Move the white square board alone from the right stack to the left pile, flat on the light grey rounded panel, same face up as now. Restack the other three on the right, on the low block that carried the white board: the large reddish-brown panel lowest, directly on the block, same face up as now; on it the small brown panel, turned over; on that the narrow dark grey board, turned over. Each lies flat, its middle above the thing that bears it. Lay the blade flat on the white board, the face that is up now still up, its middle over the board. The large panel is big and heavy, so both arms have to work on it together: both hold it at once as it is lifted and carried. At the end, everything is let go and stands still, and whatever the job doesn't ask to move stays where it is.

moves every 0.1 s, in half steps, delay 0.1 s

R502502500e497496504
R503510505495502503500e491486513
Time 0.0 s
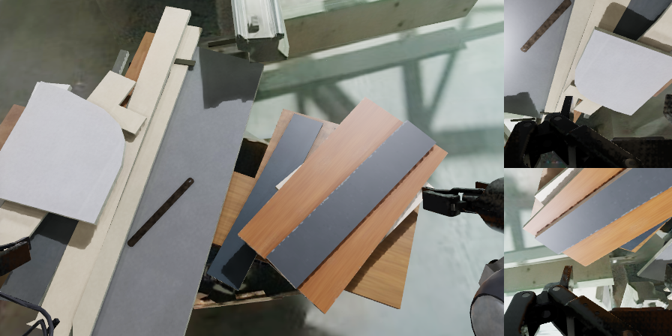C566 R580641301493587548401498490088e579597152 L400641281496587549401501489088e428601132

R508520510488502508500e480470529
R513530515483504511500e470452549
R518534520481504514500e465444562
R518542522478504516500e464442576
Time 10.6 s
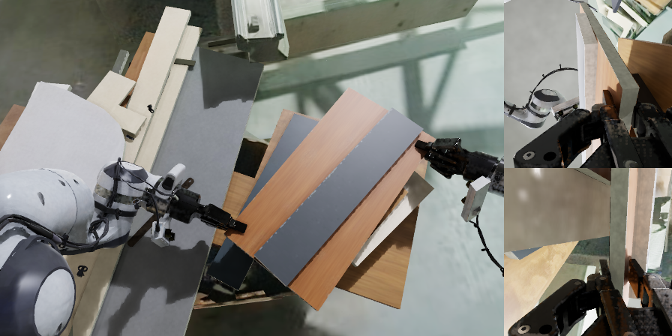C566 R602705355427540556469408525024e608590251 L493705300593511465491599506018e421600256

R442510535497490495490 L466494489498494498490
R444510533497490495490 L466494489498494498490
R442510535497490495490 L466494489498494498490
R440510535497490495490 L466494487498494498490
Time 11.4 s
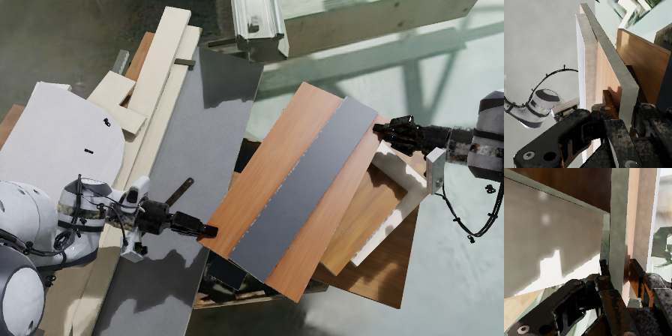C566 R577706368422545543462411524025e602593259 L477705298597508477492600502018e415597253

R437510536499490496490 L468494487498494498490
R438510534499490496490 L470494486498496498490
R438510532499492494490 L470494488499496496490
R438510534497492493490 L469494490499496496490
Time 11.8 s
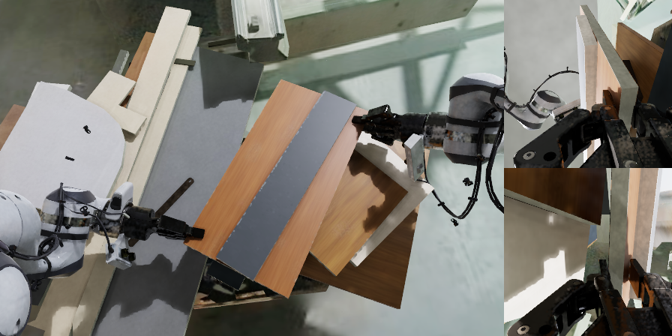C566 R565707374420547536459412522026e599596264 L469705297598507483493600500017e412596251

R434510535497490495490 L469492490499496496490
R434512535497490495490 L472494488500496498490
R436510532499490496490 L474494488500496498490
R436510532499492494490 L474494488498494498490
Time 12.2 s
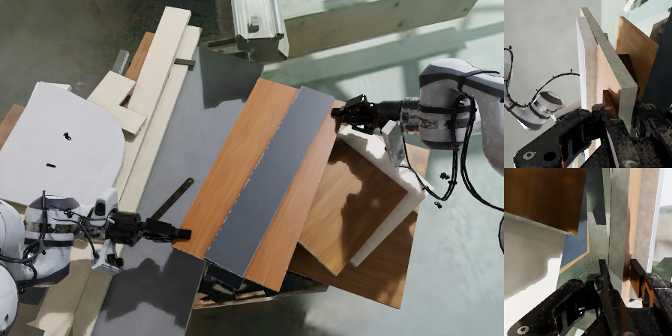C566 R552708380418550530455413521026e595600269 L462705297599506488494600499017e408596250

R434508531499490496490 L471494490499494496490
R432512533499490496490 L471494492499494496490
R434510533499490496490 L473492492501496496490
R434510531499490494490 L473494492500496498490
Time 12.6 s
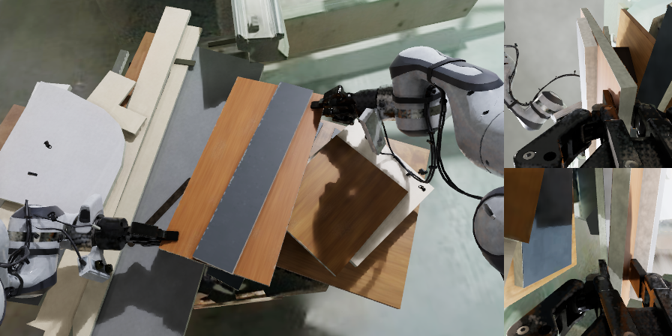C566 R538708386418552523451415518026e591604274 L455705296600505495495600497017e405596249

R432512531499490494490 L473494492498496498490
R432516531497492495490 L475494493498496498490
R435526527496492497490 L477496493496496497490
R437530528495492497490 L479496492495496497490
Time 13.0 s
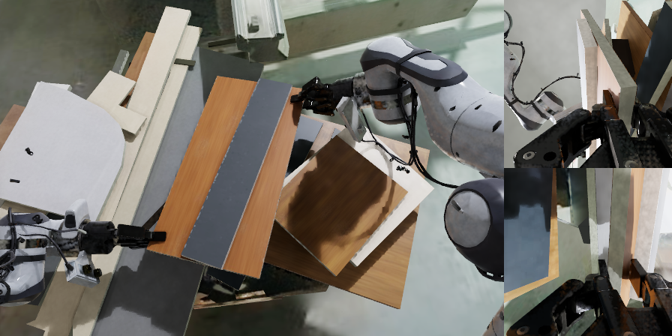C566 R526710391418554516448416517027e585611280 L448705296600504501496600495017e403596248

R437534526493490496490 L481498492495496497490
R439538526493490496490 L481498494495498497490
R440540524493492496490 L482498498493498496490
R440542522492492498490 L480498498493496496490
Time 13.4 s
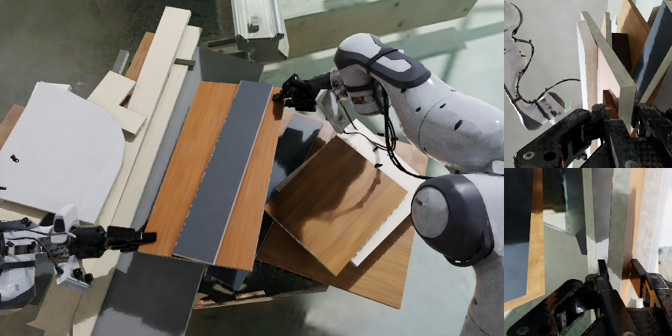C566 R515715395418556509446418518027e580621285 L443705296600503505497600491017e401596247

R440540522494492499490 L482500496495496497490
R440540522494492501490 L482500496494496499490
R456542517496494499490 L490508498494498499490
R464542515498496500490 L494514499496498499490
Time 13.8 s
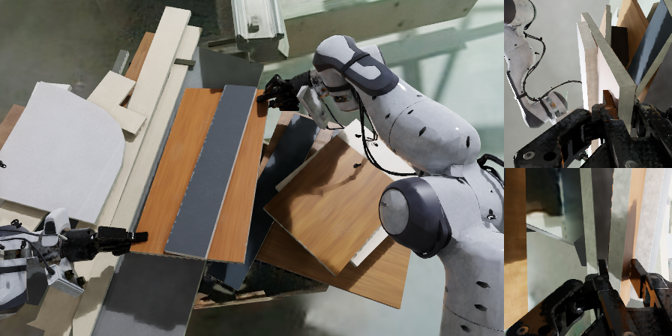C566 R504724399417556500445419519028e574635290 L438707297599504510498599485017e398597248

R478538508 L500522498
R485534505 L501522496
R491526502 L503516496
R492522500 L505510497
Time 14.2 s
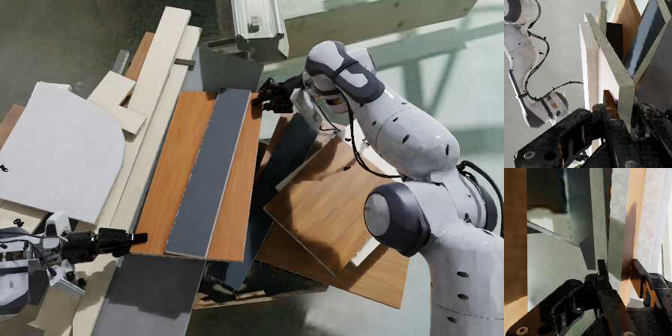C566 R502729400417556500444419519028e572643291 L437711297599504511498599484016e397600249

R496516501500498500521 L505504497
R496510501500498500521 L505500497
R498508500500500498521 L503498496
R495504497500500500512 L503498495498502498486
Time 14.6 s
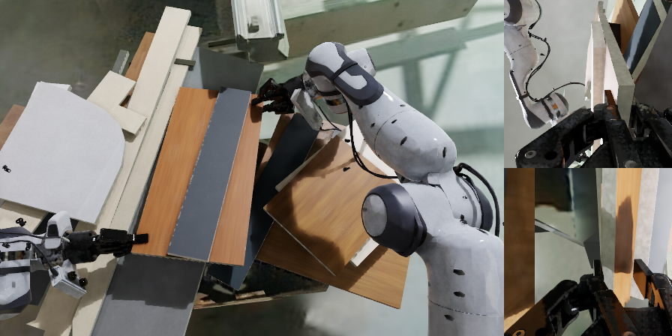C566 R502729401418557499444419518040e572645292 L437712297599504511497599485014e397600250

R499508494 L505496495498502498486
R506510493 L505496495498502498486
R516498493 L505496495
R522488492 L505496495
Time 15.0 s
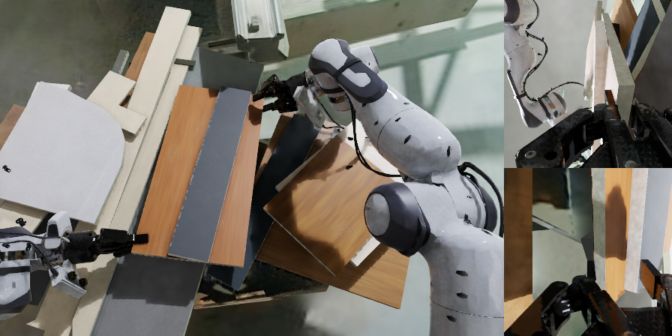C566 R505726401418557499444419518048e573642291 L437712297599504511497599485014e397600250

R524474493 L505496495
R522468492 L503496495
R512466490 L503498496
R504472491
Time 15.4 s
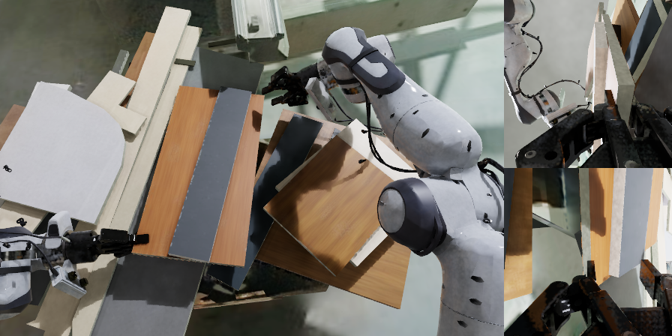C566 R511716401418557499444419518048e576636290 L438712297599504510498599485014e397600250

R498480491
R495500493
R495502495
R493502494
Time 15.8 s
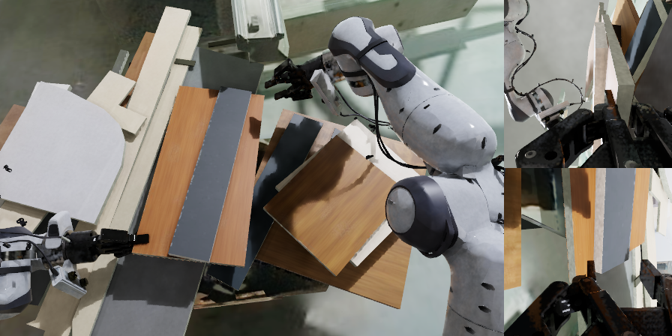C566 R512711401418557499444419518048e577631289 L438712297599504510498599485014e397600250

R493494494
R495498495
R495504495
R493510494
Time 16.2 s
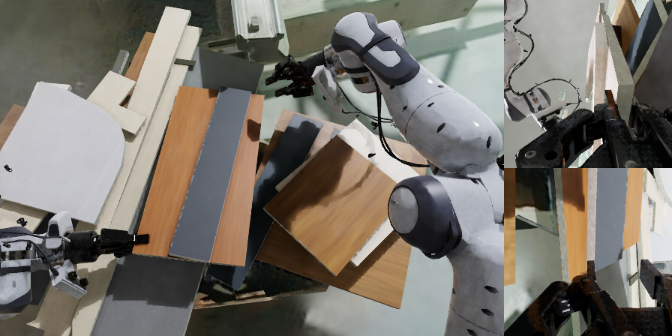C566 R513707401418557499444419518048e578629289 L438712297599503510498599485014e397600250

R493508494
R493504494
R495504495
R493510494
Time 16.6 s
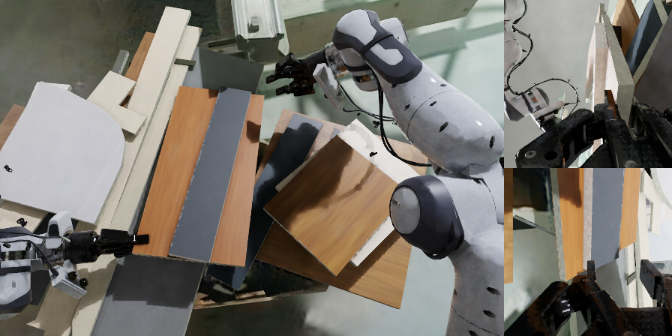C566 R513705401418557499444419518048e578628288 L438712296599503510498599484014e397600250

R493518494
R491518496
R491516496
R494512499
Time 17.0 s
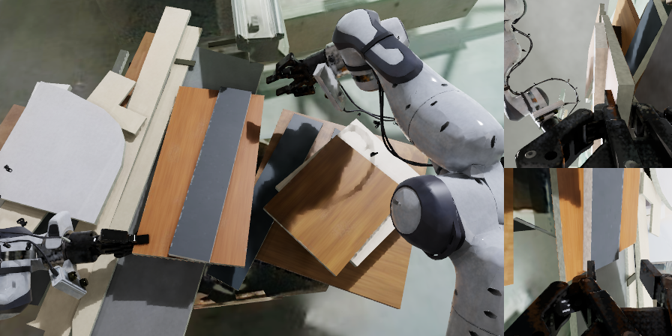C566 R513705400418557499444419519048e578628288 L438712296599503510498599484014e397600250

R496510499
R494510499
R494510499
R494510499
R494510499
R496508501
R498504502
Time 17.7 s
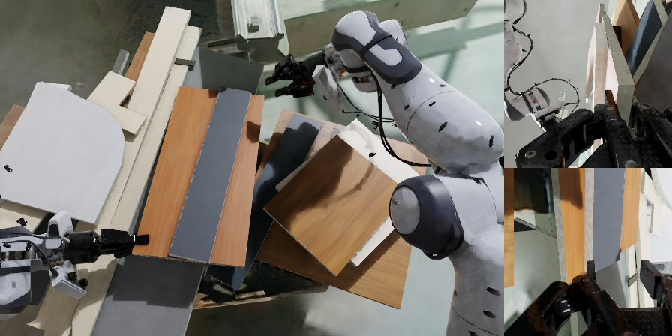C566 R512707400418557499444419518048e577628288 L438712296599503510498599484014e397600250

hold
hold
hold
hold
hold
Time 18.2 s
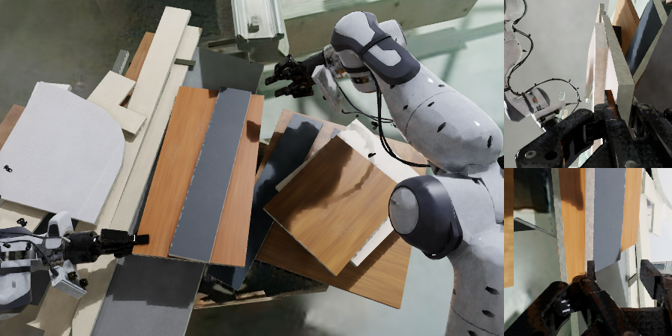C566 R512707400418557499444419518048e577628288 L438712296599503510498599484014e397600250

hold
R495502493e498494498
R484504480497496493500e491488496
R470508459495490487500e481476492
R457508440494484478500e472464486
R451512420493480474500e467454481
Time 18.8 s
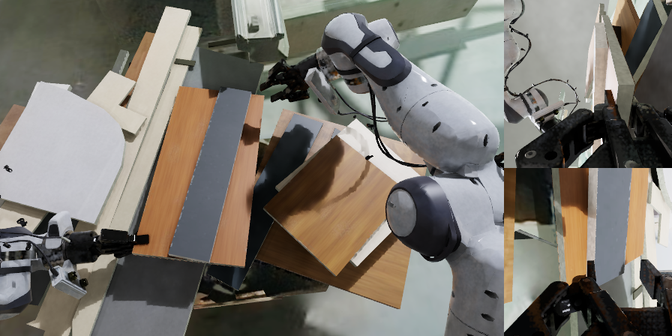C566 R506708393423563491437424516048e573624287 L438712296599503510498599484014e397600250

R450516404492478470500e462446474
R451516390491474463500e456440466
R458514377494472458500e454434458
R470510367498470453500e453428450
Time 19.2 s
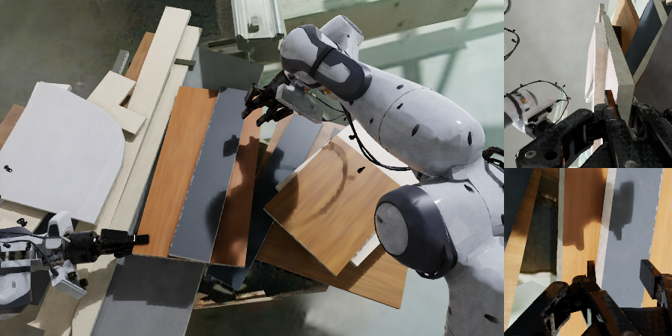C566 R495711370445579474417444506048e565613280 L438712296599503510498599484014e397600250

R485506362500468449500e458424438
R500502363505468448500e459426432
R513498366509466447500e463426423
R531490370515466446500e471424412
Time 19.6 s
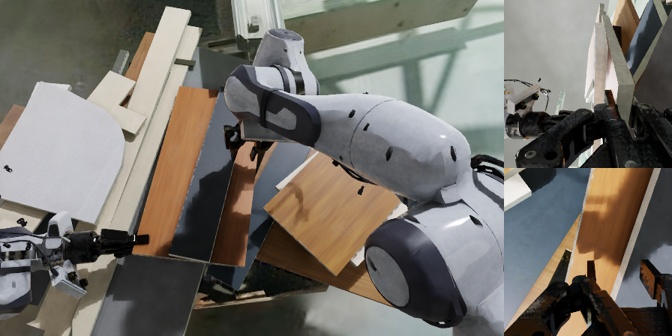C566 R494712342485593467404478482048e556599267 L438712296599503510498599484014e397600250

R539482379521466447500e478428408
R549476390525464450500e490432402
R555470403528464453500e498438402
R560466416532464455500e510446402
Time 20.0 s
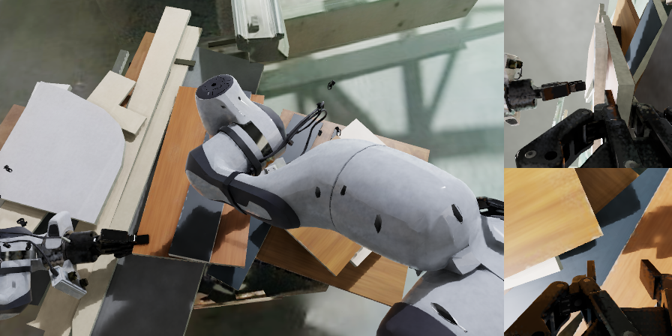C566 R503707318528595485412519456048e553585248 L438712296599503510498599484014e397600250

R560460429535464460500e520450402
R558458438537464467500e532456404
R552460447539464471500e539464410
R544462456537462477500e546470417
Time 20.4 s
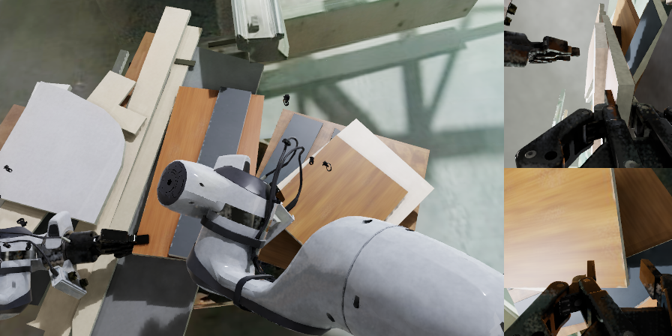C566 R514697305552583520435553445048e557577229 L438712296599503510498599484014e397600250

R536464465535464481500e549478428
R532466472534466484500e554484436
R528470475531466488500e554488444
R520476473528468492500e555492452
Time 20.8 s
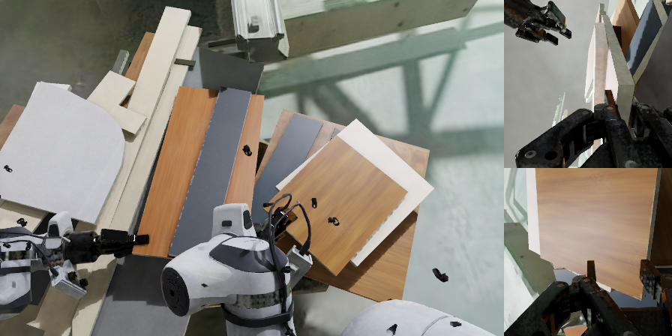C566 R520690298552568552458573447048e567573216 L438712296599503510498599484014e397600250

R515478479524472495500e551496461
R510484484519476496500e543498470
R507488487515480497500e533500478
R504494491510486500500e526500485
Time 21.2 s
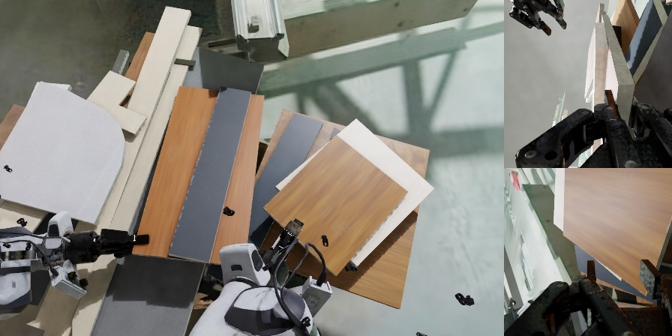C566 R521686295544557569469582451048e575572209 L438712296599503510498599484014e397600250

R503496495506492501500e516500491
Re507500495
hold
hold
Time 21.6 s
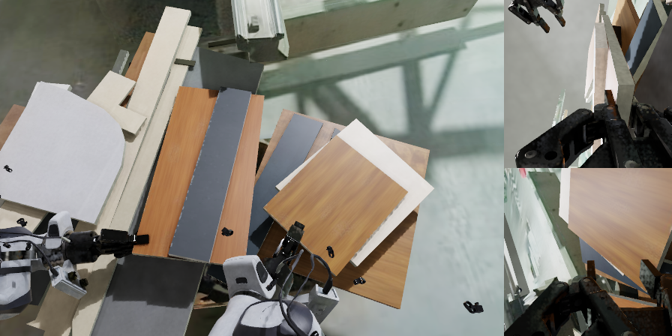C566 R522685294541556572470583452048e578572208 L438712296599503510498599484014e397600250

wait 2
R502508500505498497500
R502516500507500495500
R502534502514502493500
R497542504518500490500
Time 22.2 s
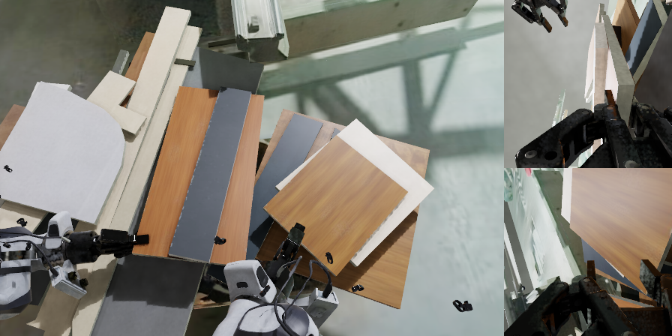C566 R522689294543551575473586457048e572572211 L438712296599503510498599484014e397600250

R499556504523500486500
R499560504526500485500
R497564505528500483500
R495564505528502483500
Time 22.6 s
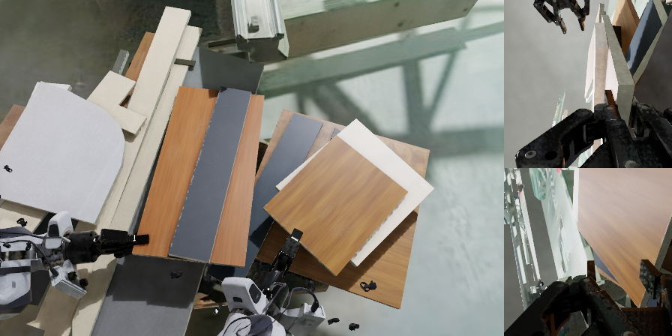C566 R523699294546535581482594470048e554576220 L438712296599503510498599484014e397600250

R497562505528502485500
R498558508527500487500
R507546518521500488500
R511538527516500491500
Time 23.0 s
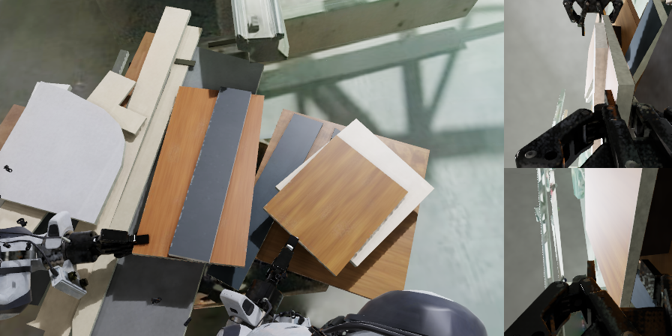C566 R524713296550511586493599491048e530590232 L438712296599503510498599484014e397600250

R516520540509500496500
R522512541
R521506539
R517506534
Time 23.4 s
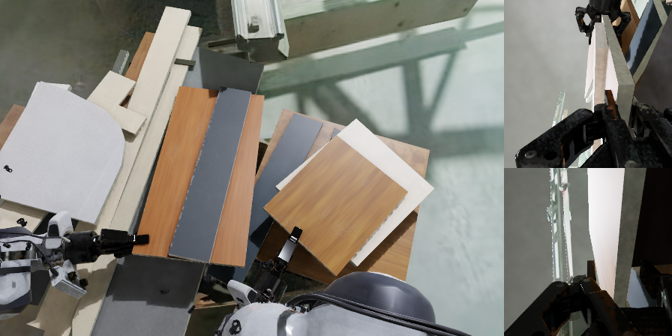C566 R528716304550507586495600495048e524596236 L438712296599503510498599484014e397600250

R510502518
R507502507
R502500502500500498460
R501500504500500498460
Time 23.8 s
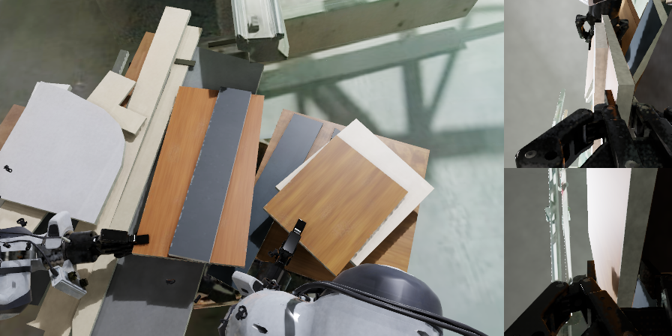C566 R529716307550507586495600495045e525596238 L438712296599503510498599484014e397600250

R501500504500500500460
R500502502500500500465
R500502500500500500475
R500502502500500500484
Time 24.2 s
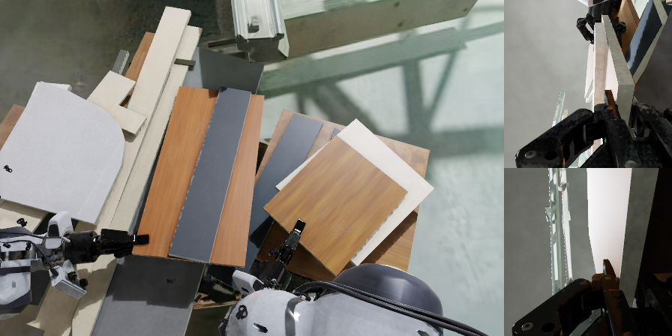C566 R530716307550507586495600495017e525596238 L438712296599503510498599484014e397600250

R500502502500500500484
R500502502500500500484
R500486502502500498490
R500472502
R500446500505500495490
R502428498505500495485
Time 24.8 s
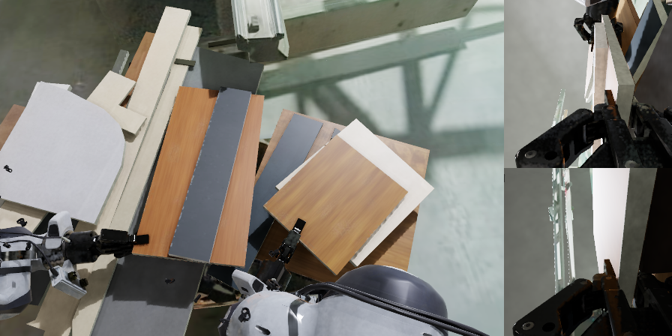C566 R529712307550506586496600496015e527593236 L438712296599503510498599484014e397600250

R502414498508500491485
R502414498508500491485
R502442500506502493490
R500476498
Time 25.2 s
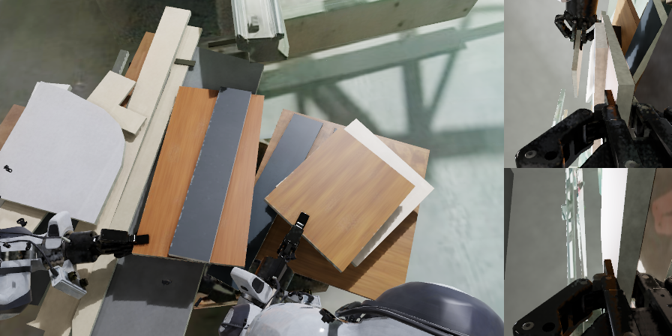C566 R530699307550502586499600499015e534587232 L438712296599503510498599484014e397600250

R500492500
R500488500505500497490
R500484502505500497490
R500486500505500495490
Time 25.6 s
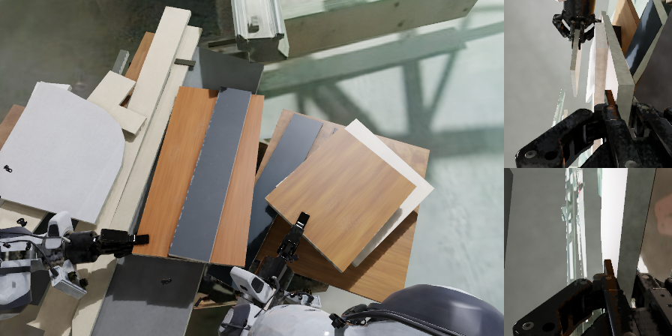C566 R530700307550502586498600498015e534587232 L438712296599503510498599484014e397600250

R500486500505500495490
R500486500
R498484502
R498484502
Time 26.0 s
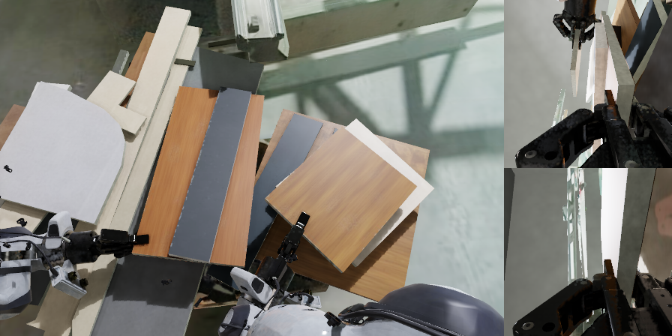C566 R529700307550502586499600499015e535586231 L438712296599503510498599484014e397600250

R500484502
R500484500
R500484500
R493482503503498496490
R485478505500496498490
R469470512498492500490
R458464514496490499490
R449460518496488499490
R443460521496486501490
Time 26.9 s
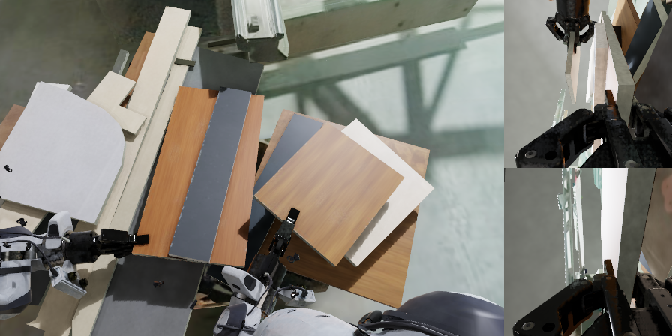C566 R521696309544507590497600494015e539583229 L438712296599503510498599484014e397600250

R438458524494486501490
R440458522494486501490
R440458522494486501490
R438458522494486501490
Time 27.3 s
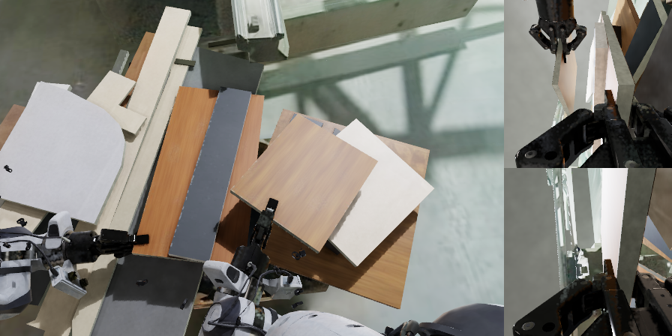C566 R509691313535513593495599488015e544580227 L438712296599503510498599484014e397600250

R438462524493486503490
R438466524495486503490
R437476526493484503490
R435480527493484503490
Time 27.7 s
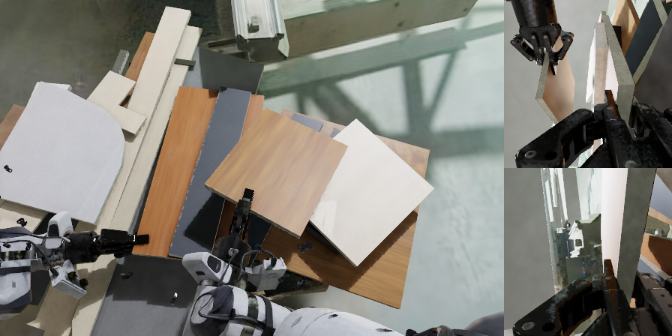C566 R494686318523522595493598479015e548578226 L438712296599503510498599484014e397600250

R433482529493484503490
R435482527496484501490
R433486527493484503490
R431488529493482505490
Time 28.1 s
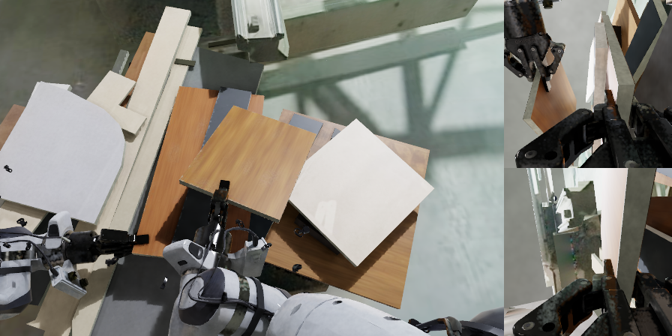C566 R480686322510529595492595471015e548579227 L438712296599503510498599484014e397600250

R430486531493484503490
R433486529493484503490
R431486529493484503490
R431484529493482505490
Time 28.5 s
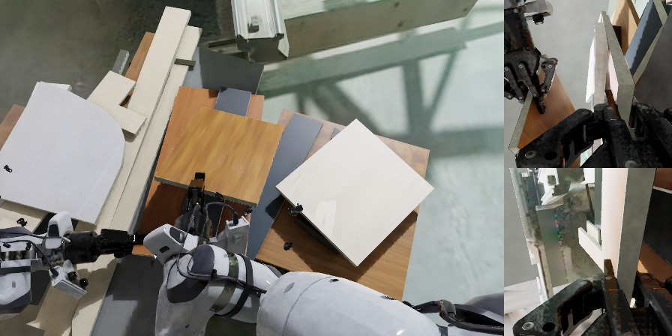C566 R468686327499536593493593464015e546580230 L438712296599503510498599484014e397600250

R439492526495486503490
R445502521498488502490
R458512516500492502490
R467518512
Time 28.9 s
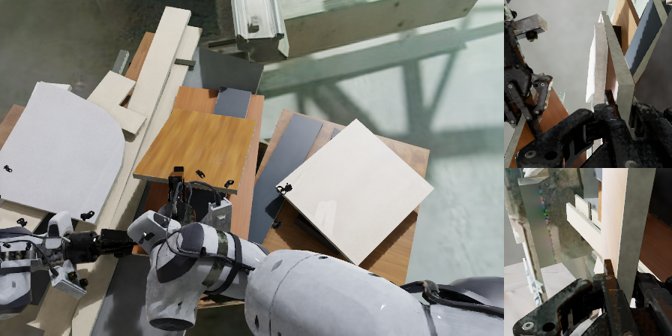C566 R455688331488542590494590457015e542583234 L438712296599503510498599484014e397600250

R481524504496498501517
R486530497491500502517
R492538488481500502529
R496534489477500503520
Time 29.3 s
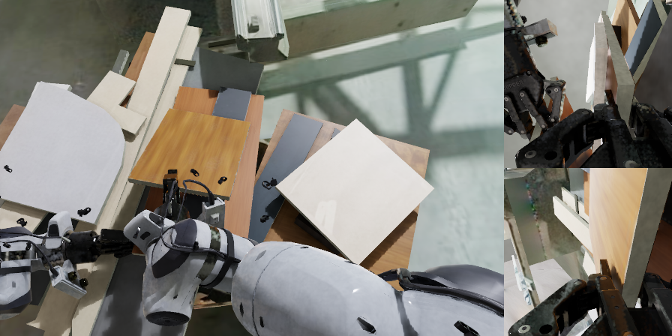C566 R453696330487548587493587451032e540585237 L438712296599503510498599484014e397600250

R497530487473500505520
R497528487471500504511
R496524481475500503509
R494518478481500502500
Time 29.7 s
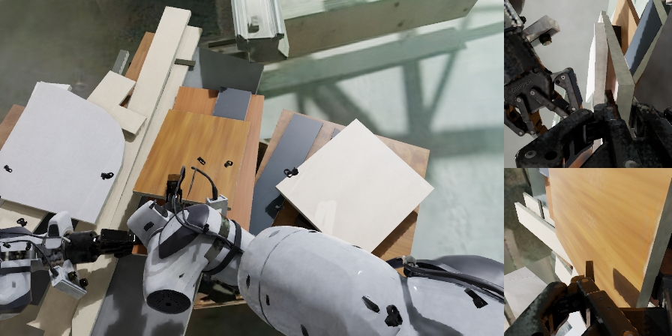C566 R453703326485564575490575434053e540586239 L438712296599503510498599484014e397600250

R494502470489500502500
R493490466494500501500
R494464468
R497450473
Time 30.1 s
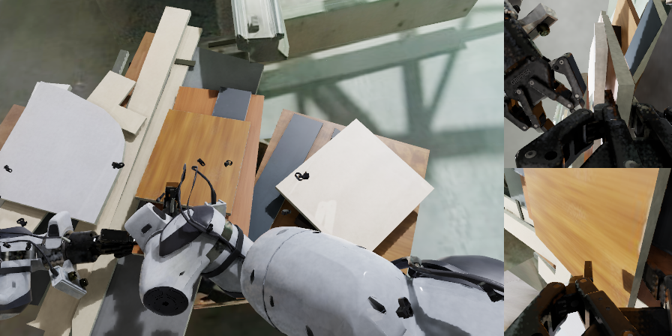C566 R451701320484568571489571430053e542584237 L438712296599504510498599485014e397600250

R500440480
R504440482
R502440488
R502448488
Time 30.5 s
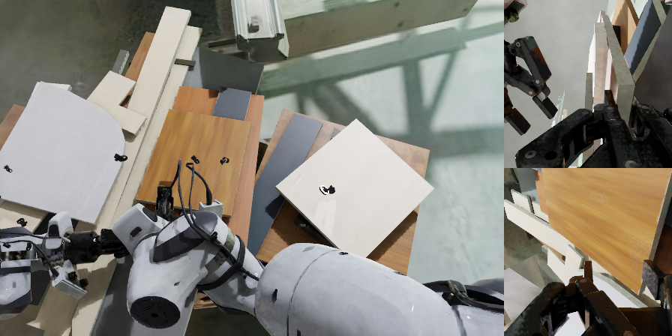C566 R450688317484568572489571431053e548580232 L438712296599504510498599484014e397600250

R502468490
R501480494
R503492496
hold
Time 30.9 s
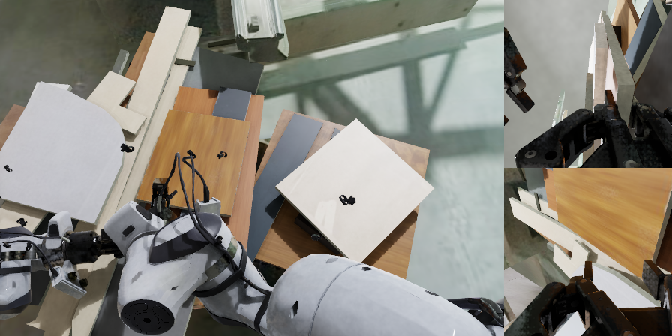C566 R450683316484568572489571430053e551578229 L438712296599503510498599484014e397600250

hold
hold
hold
hold
hold
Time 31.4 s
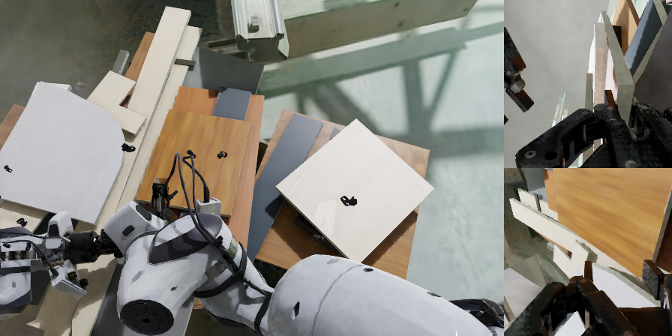C566 R451683316485568572489571430053e551578229 L438712296599503510498599484014e397600250

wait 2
R504502503e500500502
R518504512498506498500e502500502
R536508524495512497500e505498503
R554510534491516496500e511498504
R571514541488520498500e515496505
R591518545486524497500e519496506
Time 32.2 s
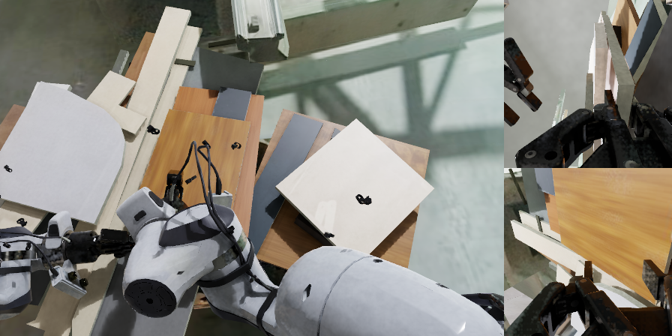C566 R462685323495572569482567428053e553578230 L438712296599503510498599484014e397600250

R605522544484528497500e521496506
R620524543482532496500e523496507
R633528540478536496500e525496507
R640530533476538499500e525496505
